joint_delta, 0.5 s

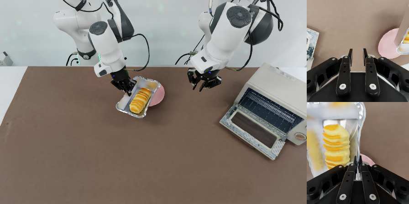R joints 8 -7 20 -135 19 141 41, 458 -116 135, 11 26 -96, -39 -87 -28, 6. L joints -14 4 -12 -98 -6 99 -3, 526 181 256, -12 -9 -99, -29 -95 12, 26. Camera 1049 -48 872, -59 5 -81, 4 100 4

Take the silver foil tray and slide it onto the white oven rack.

R530586540586412517668499 L482532477474475582563501
